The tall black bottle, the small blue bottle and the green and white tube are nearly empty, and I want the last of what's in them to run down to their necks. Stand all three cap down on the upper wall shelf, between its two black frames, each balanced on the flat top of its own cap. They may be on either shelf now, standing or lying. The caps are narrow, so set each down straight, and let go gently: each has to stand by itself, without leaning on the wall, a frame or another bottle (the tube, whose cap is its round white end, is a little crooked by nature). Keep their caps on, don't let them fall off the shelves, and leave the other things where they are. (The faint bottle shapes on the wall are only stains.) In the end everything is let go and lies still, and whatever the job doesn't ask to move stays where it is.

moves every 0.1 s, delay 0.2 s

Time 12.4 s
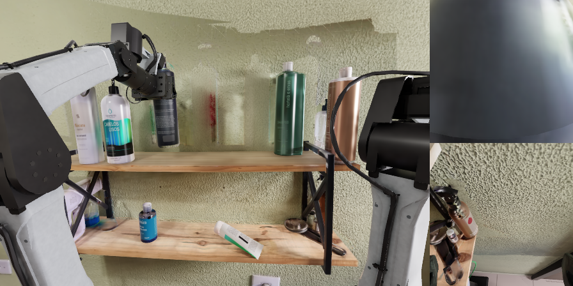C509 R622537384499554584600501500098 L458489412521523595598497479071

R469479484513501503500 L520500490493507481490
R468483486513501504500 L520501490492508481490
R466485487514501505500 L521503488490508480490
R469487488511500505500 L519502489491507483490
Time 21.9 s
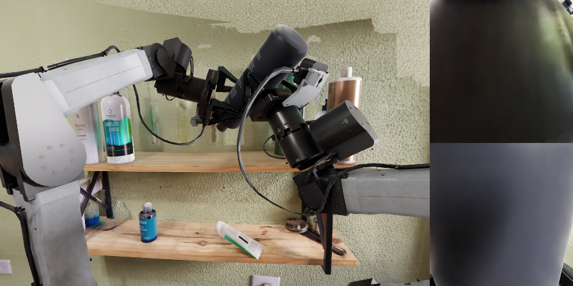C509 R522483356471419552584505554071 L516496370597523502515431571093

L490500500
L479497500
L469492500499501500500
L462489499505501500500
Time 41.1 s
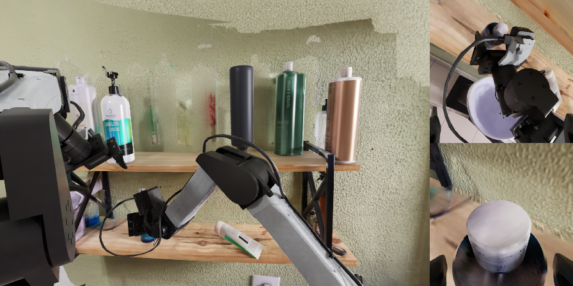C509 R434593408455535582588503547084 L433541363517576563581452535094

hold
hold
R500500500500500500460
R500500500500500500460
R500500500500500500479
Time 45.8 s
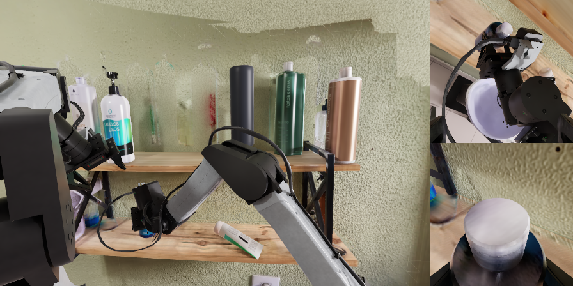C509 R436587405455534583588504547057 L433540363518575563580451534084

R515459467500508528490 L516473508508503495500
R518457470499508528490 L517472507509503494500
R520458474497508528490 L517472507509503494500
R521459476497507528490 L516471507509503494500
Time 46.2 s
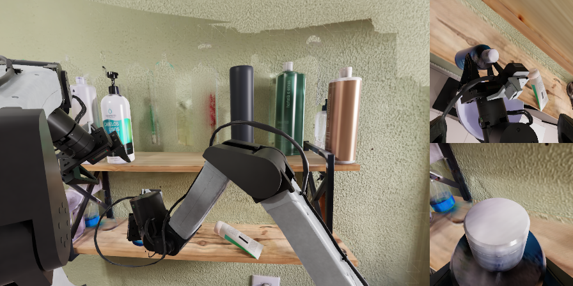C509 R439583392452523585587522543057 L437536365523571566578446531084

R521458477496507528490 L516470507509503495500
R521457478496506528490 L516470507510503495500
R522456479496506529490 L517471507509504494500
R523456481496505529490 L517471505509504494500
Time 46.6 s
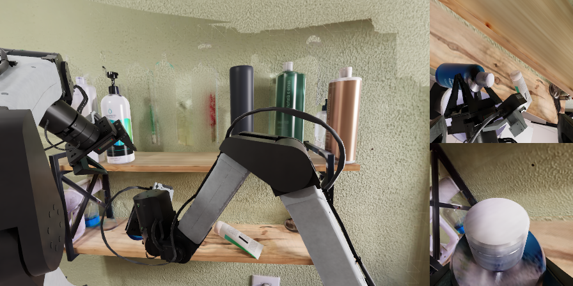C509 R445571383453513587581545537057 L441530366529565570576440524084

R523458482495505528490 L517470505509504494500
R524458484495504528490 L516471505509504494500
R524458486496504528490 L516471505508504494500
R524458488496504528490 L516472504508504494500
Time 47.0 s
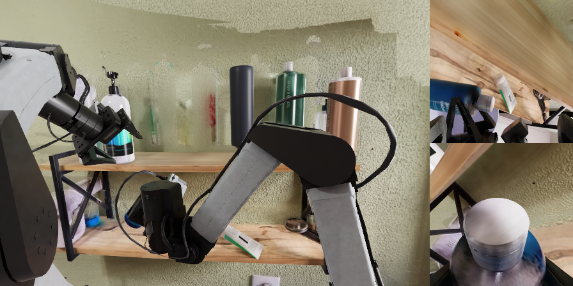C509 R452559376455504589568566532057 L445523368535558574573434517084

R524459490496503527490 L516471505508504494500
R524460492496503527490 L516472504508504493500
R524459495496503527490 L516471504508504493500
R524460498496502527490 L516472503507504493500
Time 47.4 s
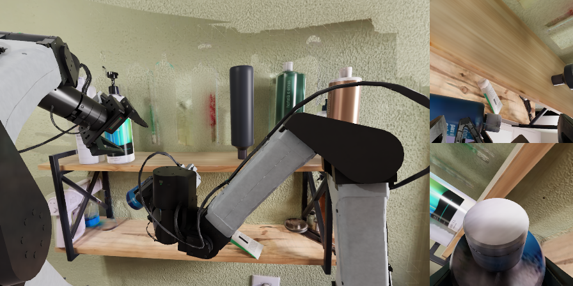C509 R460545372459495591549583527057 L449517369540550576570430510084

R524461501497502527490 L516471502507504493500
R524462503497502527490 L515471503507505493500
R524464508497503526490 L515472503507505493500
R524463512498503526490 L515472503507505494500
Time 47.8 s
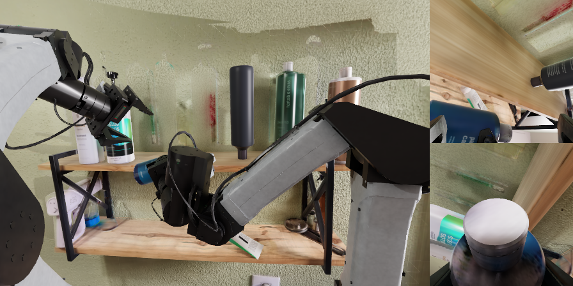C509 R469532372466487593525594522057 L453510371546543578566425502084

R523460517498504527490 L515472501506505494500
R523456520499504528490 L515471501507505494500
R521450521500504530490 L515471501507505493500
R520448520501503530490 L515472500506505493500
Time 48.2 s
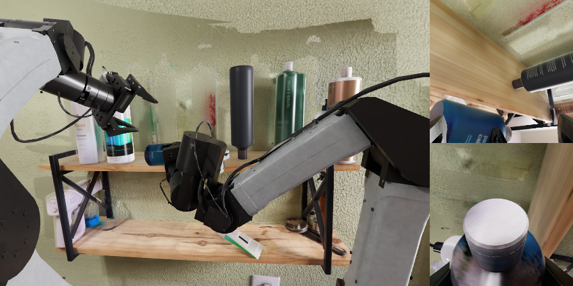C509 R477525374474484595504598518057 L457503372552535578562422494084

R517448518502502529490 L514472500506505493500
R514451516502501527490 L513473500506505494500
R509459512502500522490 L511479499504504495500
R506462509502499519490 L510481499504503496500
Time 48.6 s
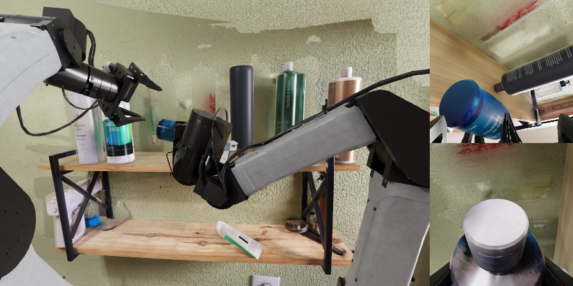C509 R483513380486479597479596517057 L460496373557527578557419487084

R503466507503499516490 L509481499504503497500
R502467507503499515490 L508482499504503497500
R500471507503499513490 L507483499504502497500
R499476508503499510490 L507485499504502498500
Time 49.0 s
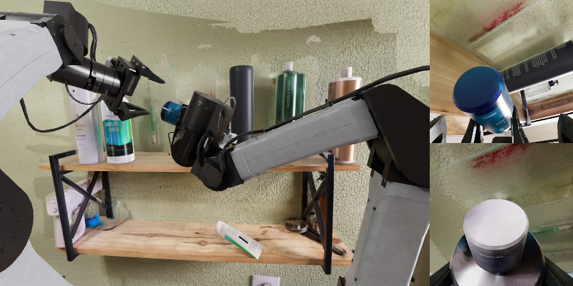C509 R486505382491478597463591518057 L463493373560523577553417483084

R496483508502499507490 L506487498503502498500
R495485508502498505490 L505487498503502499500
R494485507502498505490 L505487499504502499500
R494483507503498506490 L505486499504502499500
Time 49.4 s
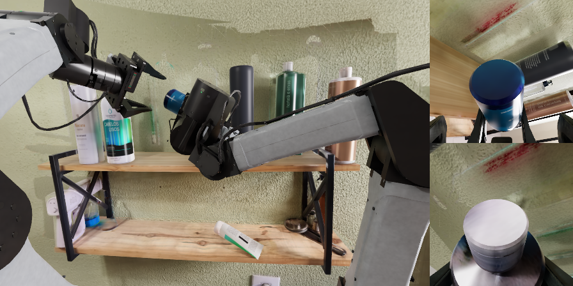C509 R487500382495476597454587519057 L464491374561521576551416482084

R494482507503498506490 L505487498504502499500
R493485507503498504490 L505488498503502499500
R494488507503497503490 L505489497503502499500
R494490506503497502490 L504490497503501500500
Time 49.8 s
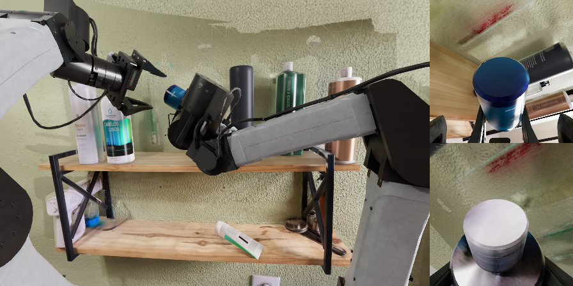C509 R487498382497476597450585519057 L464489374562519576550416480084

R494491506503497501490 L504491498503501500500
R493491506503498500490 L504491498503501500500
R493491506503498500490 L503491498503501500500
R493492505503497500490 L501493498
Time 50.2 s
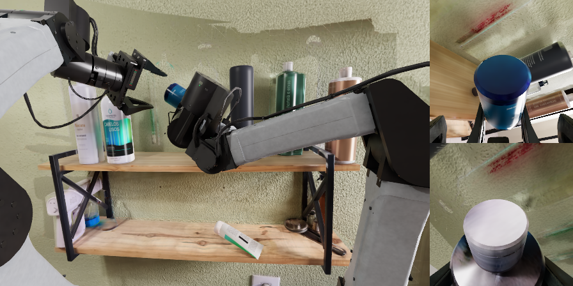C509 R487497382498476597449584519057 L464489374563519575549415480084

R495494502502497500490 L501495499
R496495501 L501497500
R497497500
hold
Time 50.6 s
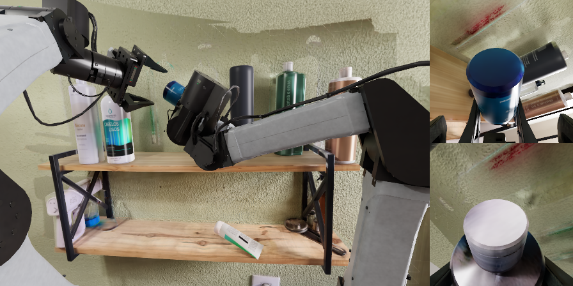C509 R486496384496474597448583520057 L465487373563517575549416478084

hold
hold
hold
hold
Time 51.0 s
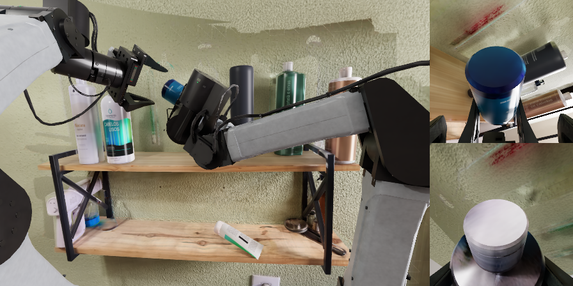C509 R485495384495474596448583520057 L465487373564517575549416478084

L503506512500499500500
L507511521
L504517522497497499500
L503522525494494499500
L504518524495494499500
L502515518496494499500
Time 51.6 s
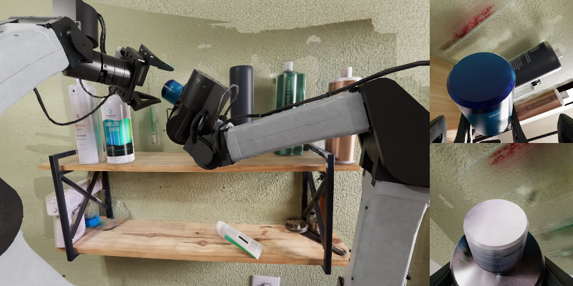C509 R485495384495474596448583520057 L469486377566514574548417472084

L500516518495494499500
L501514515496495500500
L502513515497495500500
L501515515496495500500
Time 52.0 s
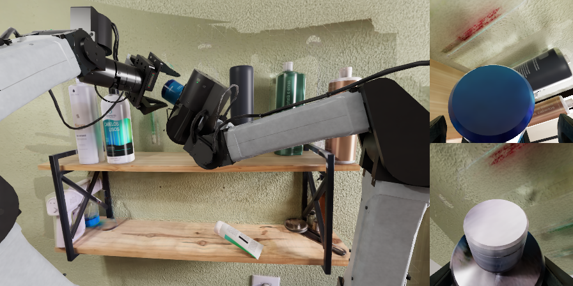C509 R485495384495474596448583520057 L471488382564514575548416474084

L498515512496495500500
L498513512497496500500
L500512512497496500500
L502511513497497500500
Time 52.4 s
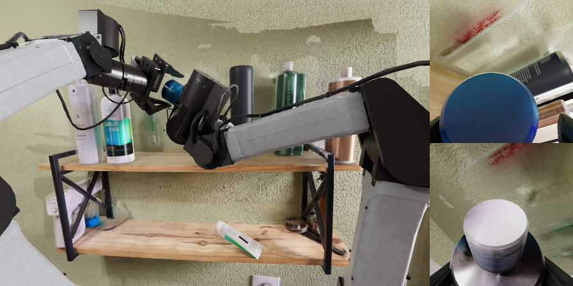C509 R485495384495474596448583520057 L473488385563513576548416475084

L500512511497497501500
L498512509497497501500
L497511506497497501500
L497510505498497501500
